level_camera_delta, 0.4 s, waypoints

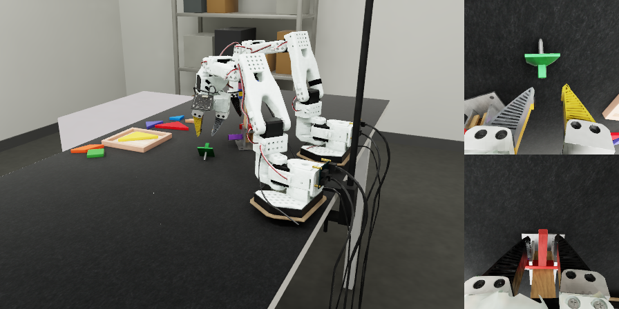R 39 276 1039, -1 100 -1, 99 1 17, 18. L -59 281 917, -9 98 17, -98 -12 16, 22. Camera 340, 0 35 94, 100 0 0

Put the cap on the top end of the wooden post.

R500500500500500500499 L501508488493498496501
